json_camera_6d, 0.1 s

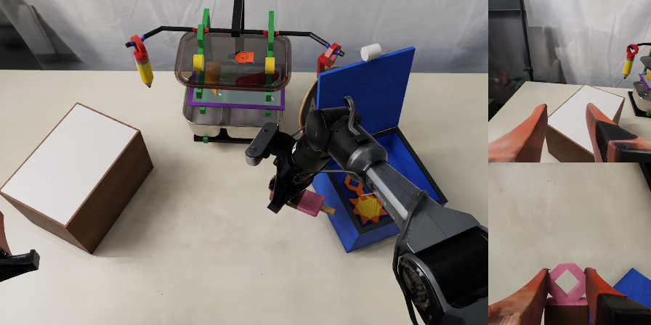R 69 50 802, -26 45 85, 49 -70 52, 38. L -351 79 561, -19 -75 63, 98 -14 12, 39. Camera 849, 0 -50 -86
{"right": {"position": [0.069, 0.050, 0.802], "rotation": [-0.832, -0.553, 0.042, 0.491, -0.699, 0.519], "gripper": 0.038}, "left": {"position": [-0.351, 0.079, 0.561], "rotation": [-0.002, -0.643, -0.766, 0.982, -0.144, 0.119], "gripper": 0.039}}

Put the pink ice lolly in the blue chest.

{"right": {"position": [0.098, 0.034, 0.794], "rotation": [-0.801, -0.598, 0.028, 0.534, -0.692, 0.486], "gripper": 0.026}, "left": {"position": [-0.351, 0.080, 0.561], "rotation": [-0.002, -0.643, -0.766, 0.982, -0.145, 0.119], "gripper": 0.040}}
